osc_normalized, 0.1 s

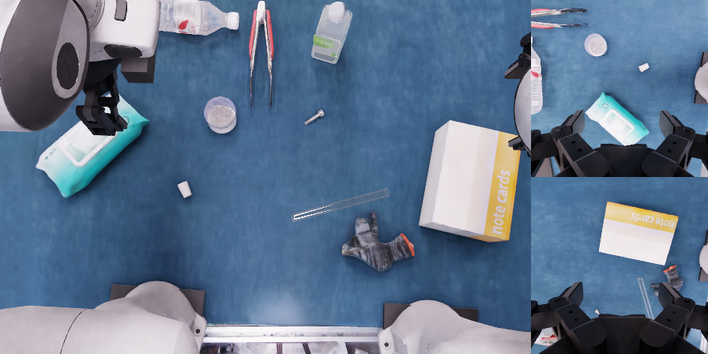R 334 -249 307, 1 -2 -100, -100 -3 -1, 85. L 325 260 296, -3 -1 -100, -100 -4 3, 85. Camera 120 59 846, 19 1 -98, 7 -100 0

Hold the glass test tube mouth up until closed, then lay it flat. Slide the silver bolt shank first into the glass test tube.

[-0.013, 0.035, -0.055, 0.014, 0.004, 0.010, -0.06, 0.014, -0.052, -0.044, -0.001, 0.002, -0.029, -0.06]
